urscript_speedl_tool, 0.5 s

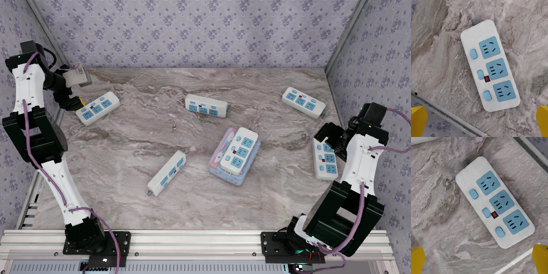R 410 779 437, 8 91 41, 75 21 -62, 92. L -458 774 660, 24 89 39, 38 29 -88, 93. Camera 932, 0 85 52, 100 0 0

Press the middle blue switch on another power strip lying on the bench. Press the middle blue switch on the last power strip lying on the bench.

halt
